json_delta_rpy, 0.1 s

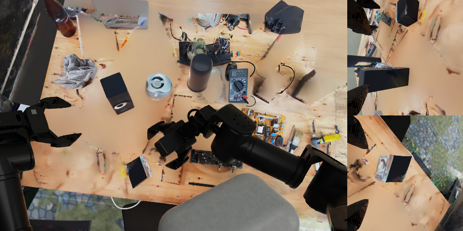R 308 77 112, -13 57 -81, 91 39 13, 92. L 444 289 192, 11 -70 -70, 98 21 -5, 92. Camera 164 49 1202, 23 -5 -97, -20 -98 0

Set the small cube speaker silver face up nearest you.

{"right": {"position": {"x": -1.6, "y": 1.2, "z": -1.1}, "rotation": {"roll": 0.4, "pitch": 0.5, "yaw": -0.3}}}
